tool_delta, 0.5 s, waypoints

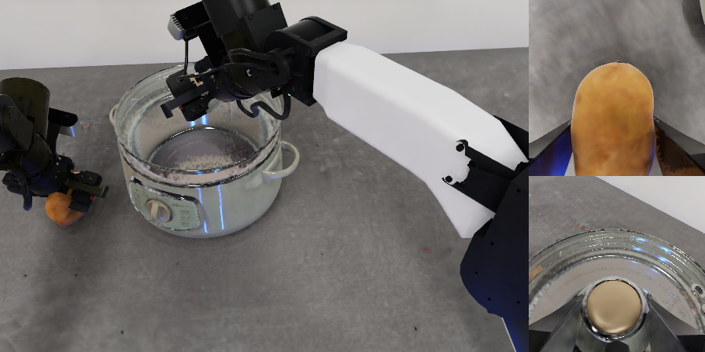R -94 404 532, -53 61 59, 74 0 67, 45. L -303 581 486, 2 94 34, 96 8 -27, 55. Camera 610, 0 74 68, 100 0 0

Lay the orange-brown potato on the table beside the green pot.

R476501521499500501455 L500501475499501501523
